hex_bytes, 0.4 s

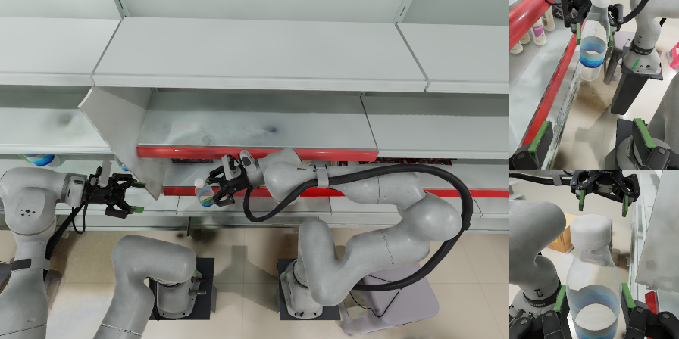R -156 774 390, -92 31 -24, -27 -5 96, 57. L -345 752 360, 85 52 12, 20 -10 -97, 86. Camera 1054, 2 84 53, 100 -2 0

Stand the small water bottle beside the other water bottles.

8EF844A5B7B5853857CAF77B78E8CD8508BE893000
